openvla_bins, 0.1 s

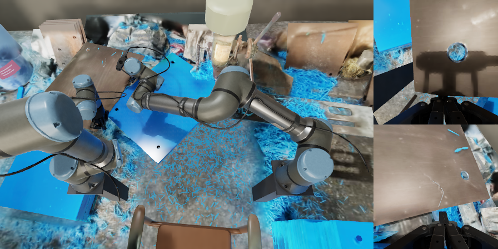R -296 -303 1259, -18 -14 97, 49 -87 -4, 1. L -436 17 1118, -3 62 78, 35 -73 59, 1. Camera 1005, -2 -45 -89

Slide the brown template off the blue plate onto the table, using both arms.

127 129 128 126 129 129 0 126 128 128 127 130 128 0
